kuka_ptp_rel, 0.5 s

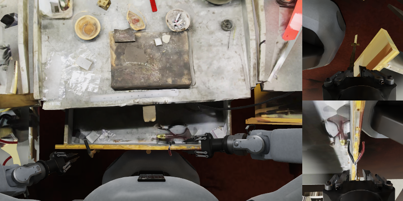R joints -152 -32 47 109 -145 -28 1, 195 -127 -68, -2 79 -61, -100 -3 0, 33. L joints 156 16 -37 -103 140 23 10, 156 307 -157, 27 -49 -83, 87 49 0, 14. Camera 167 1 1112, 17 0 -98, 0 -100 0

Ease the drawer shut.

R: PTP_REL {A1 -0.82, A2 1.31, A3 1.66, A4 0.00, A5 -0.42, A6 0.77, A7 1.25}
R: GRIP(34.1)
L: PTP_REL {A1 1.26, A2 1.02, A3 -1.09, A4 -0.07, A5 -2.70, A6 -1.64, A7 0.98}
L: GRIP(12.2)
